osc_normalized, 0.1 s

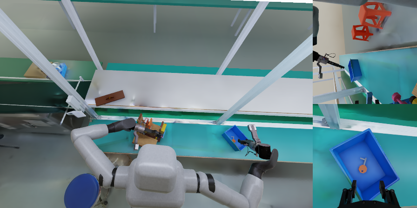R 306 -680 164, 48 -14 -86, 3 -98 18, 48. L 298 -19 189, -16 -92 -35, 4 35 -94, 34. Camera 12 8 1196, 49 1 -87, 6 -100 2

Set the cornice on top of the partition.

[0.000, 0.000, 0.000, 0.000, 0.000, 0.000, -0.37, -0.028, 0.023, 0.023, 0.108, -0.030, -0.069, 0.00]
